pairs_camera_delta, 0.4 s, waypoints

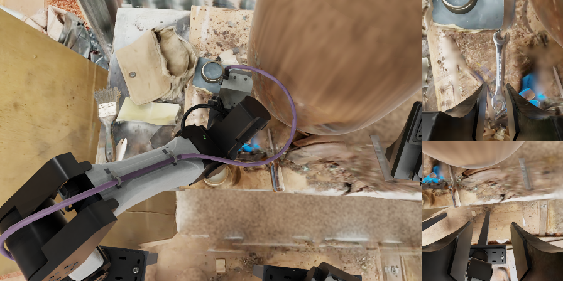R 291 18 484, 6 -35 94, 99 12 -2, 49. L 37 -46 758, 13 -50 85, 98 18 -5, 24. Camera 778, 1 -32 -95

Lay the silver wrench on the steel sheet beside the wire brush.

R: position x=+0 y=+0 z=+0 grip=+1 | L: position x=+7 y=+7 z=+59 rotation rx=-0.2 ry=+0.0 rz=+0.1 grip=-1
